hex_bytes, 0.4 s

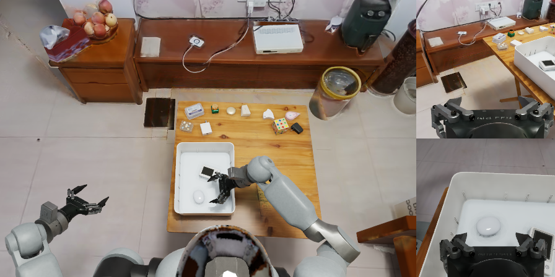R 14 1227 352, -64 76 -5, -8 0 100, 89. L -405 1083 315, 37 61 70, 89 -2 -45, 102. Camera 1298, 1 90 44, 100 -1 0

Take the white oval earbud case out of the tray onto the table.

81D80C85D80080080022F800800800800800800000
